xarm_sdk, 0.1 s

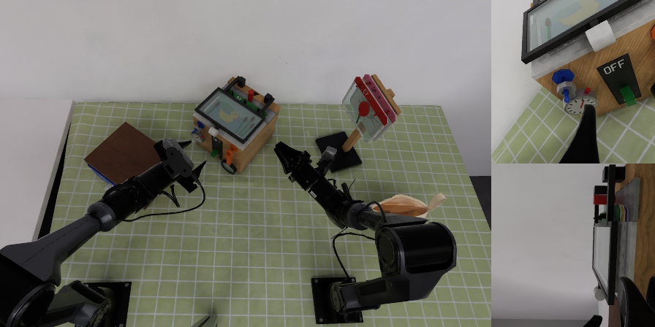R 363 -149 183, 79 61 0, 0 -1 -100, 13. L 349 80 171, 72 -57 -41, -70 -61 -38, 60. Camera -9 4 851, 44 -8 -90, -2 -100 7
right.set_servo_cartesian([362.5, -148.6, 183.4, -90.3, -0.8, -52.4])
right.set_gripper_position(113)
left.set_servo_cartesian([348.7, 79.7, 171.1, -137.0, -56.1, -86.7])
left.set_gripper_position(507)

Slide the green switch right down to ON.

right.set_servo_cartesian([362.5, -148.6, 183.3, -90.3, -0.8, -52.4])
right.set_gripper_position(124)
left.set_servo_cartesian([347.5, 81.1, 169.9, -137.8, -55.8, -85.8])
left.set_gripper_position(511)
